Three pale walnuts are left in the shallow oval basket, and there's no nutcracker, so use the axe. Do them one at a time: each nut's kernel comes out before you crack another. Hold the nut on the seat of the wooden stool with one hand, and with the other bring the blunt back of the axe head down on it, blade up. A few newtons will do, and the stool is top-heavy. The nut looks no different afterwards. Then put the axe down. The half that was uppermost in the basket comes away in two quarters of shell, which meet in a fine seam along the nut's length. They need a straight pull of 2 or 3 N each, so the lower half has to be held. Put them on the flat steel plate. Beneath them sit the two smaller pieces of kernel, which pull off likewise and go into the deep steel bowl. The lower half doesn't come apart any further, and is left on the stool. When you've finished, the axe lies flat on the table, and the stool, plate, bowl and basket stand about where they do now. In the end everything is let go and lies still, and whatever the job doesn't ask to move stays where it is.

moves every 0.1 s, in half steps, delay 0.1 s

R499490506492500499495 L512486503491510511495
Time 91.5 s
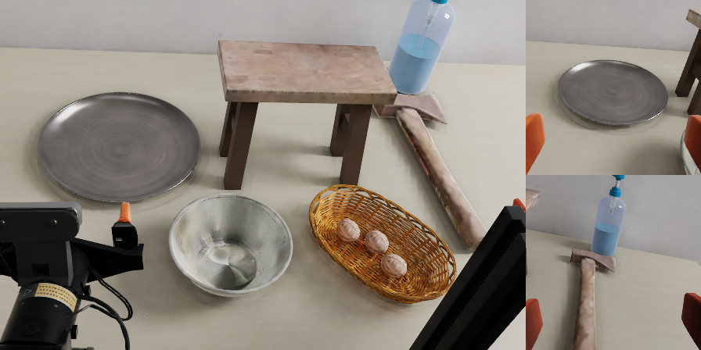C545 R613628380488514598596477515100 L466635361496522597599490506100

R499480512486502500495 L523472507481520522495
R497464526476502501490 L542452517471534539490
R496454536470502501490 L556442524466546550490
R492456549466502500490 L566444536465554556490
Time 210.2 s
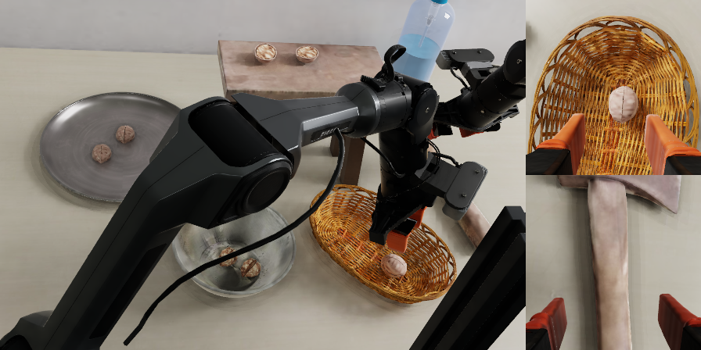C545 R601658440488591540597502526066 L573655379532595493446512417043

L504556496489508505500
L502576496487508507500
L500572500489506507500
L500560502494504503500
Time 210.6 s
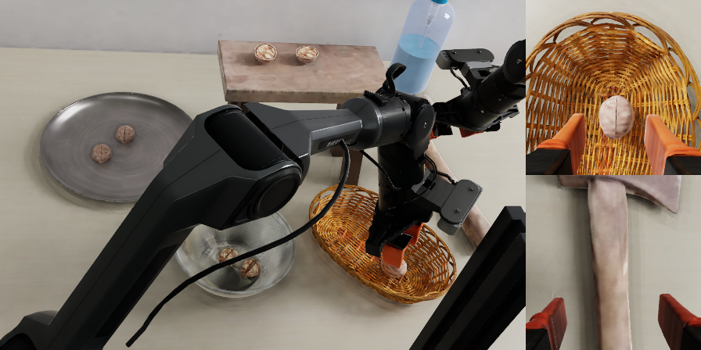C545 R601658440488591540597502526066 L573666378527595485442504419043

L501540506496500502500
L503528508
L501520508
L501512508
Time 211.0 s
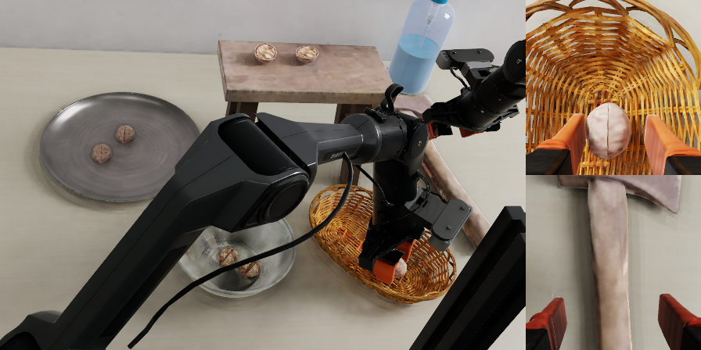C545 R601658440488591540597502526066 L573672377525595483441501419043

L501506508
L499504506
L497504506
L498504504
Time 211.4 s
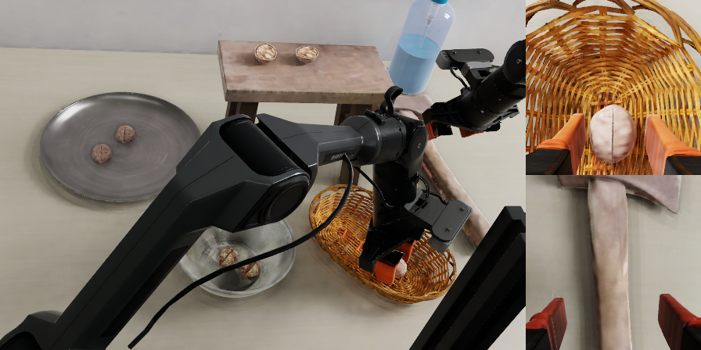C545 R601658440488591540597502526066 L574672378526595483441502419043

L498504504
L498504504
L497504506
L498504504
L498504504
L498504504
L498502504
L498502504
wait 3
L500502502500500500495
L500502500500500500495
L500500500500500500490
L500500500500500500490
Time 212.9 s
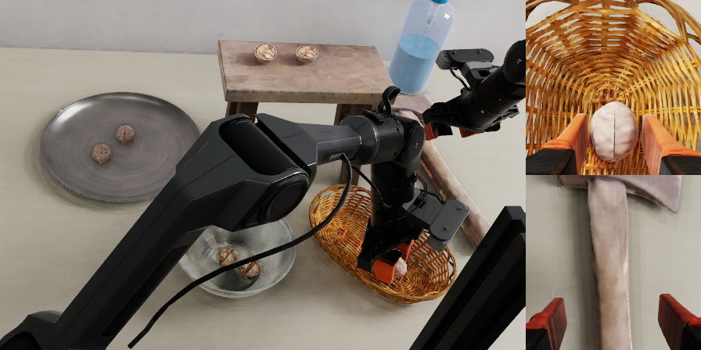C545 R601658440488591540597502526066 L573673378526595483441502419035

L500500500500500500490
L500500500500500500490
L500500500500500500495
L500500500500500500495
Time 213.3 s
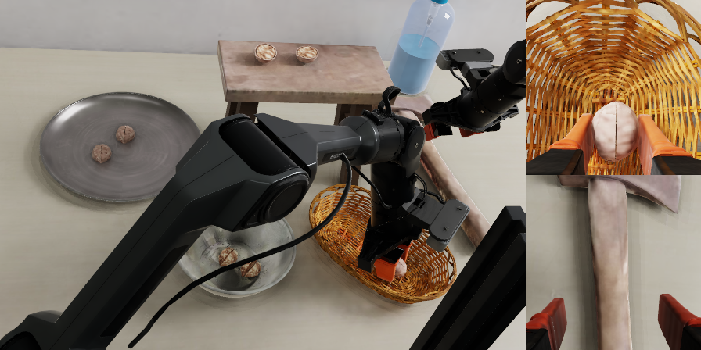C545 R601658440488591540597502526066 L573673378526595483441502419031

L501472494502500498495
L501446488507500495505
L502414486511496491500
L503392488515492488500
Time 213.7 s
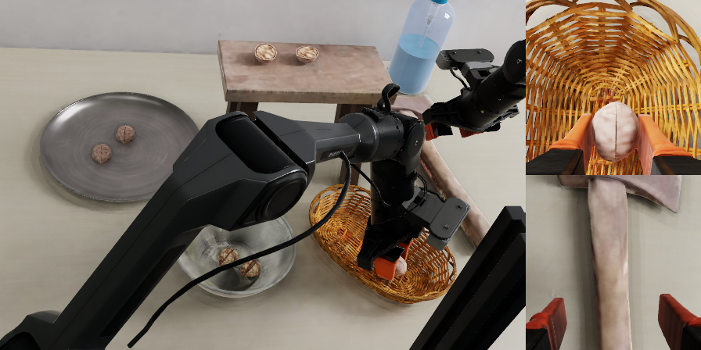C545 R601658440488591540597502526066 L573670378527595484442503419031

L499396510520476484500
L490408531522460484500
L480426556522442480500
L469436575523430476500
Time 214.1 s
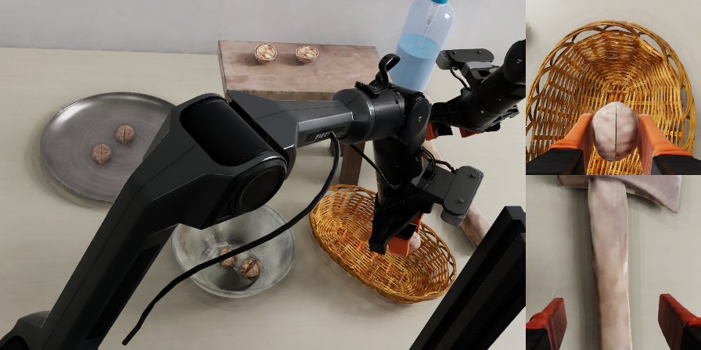C545 R601658440488591540597502526066 L572654380537593500458516411031

L462438584522424470500
L458436586520424466500
L455430579519428460500
L451424575519430456500
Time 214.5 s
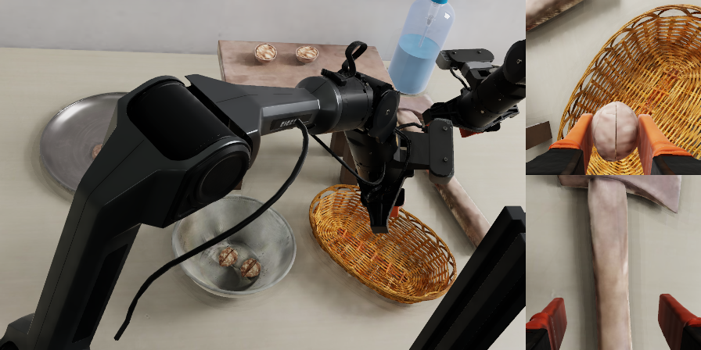C545 R601658440488591540597502526066 L566647391545586523496527404031

L446416566518434450500
L443412560518436446500
L440406550519442442500
L439402541517446438500
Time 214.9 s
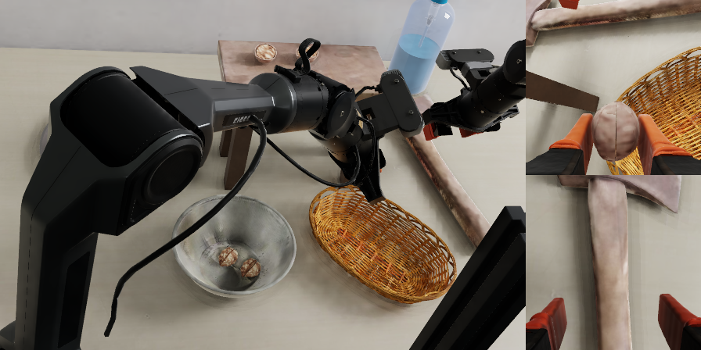C545 R601658440488591540597502526066 L556637400551571547540529413031

R499514506 L436400533518450434500
R497526512 L432400531518454432500
R494542519 L437412537517460440500
R491548529 L445424544514466445500
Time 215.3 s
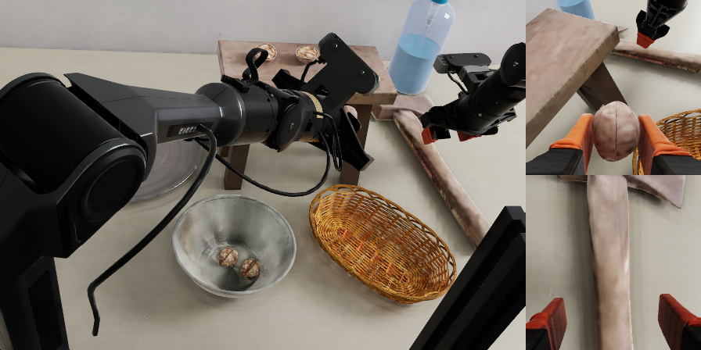C545 R600662440488592538597502526066 L543624406555546570573515433031

R490548533 L457446562512472461500
R490546535 L469462575511478473500
R492538531506500501500 L482480589510484487500
R493532527506500501500 L491492598505486491500
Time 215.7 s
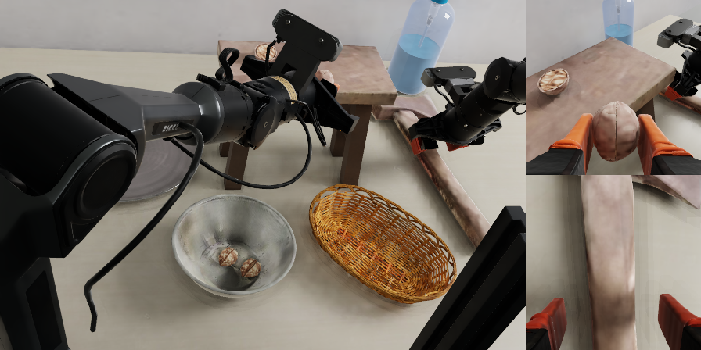C545 R600670443488592537597502526066 L537620416550536579583505445031

R494522521506500501500 L497502576505492494500
R494516519506500503500 L502510551506496497500
R494508517506500503500 L507512525506500497500
R496504516 L511508513506502497500
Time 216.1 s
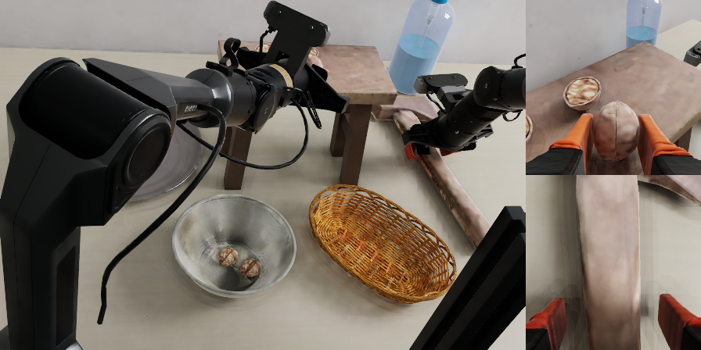C545 R599676445488592538596501526066 L535625427546535581586503450031

R497498512 L509500507506502497500
R499496510 L506502503504502498500
R499494510 L504502500
R499496510 L504502500
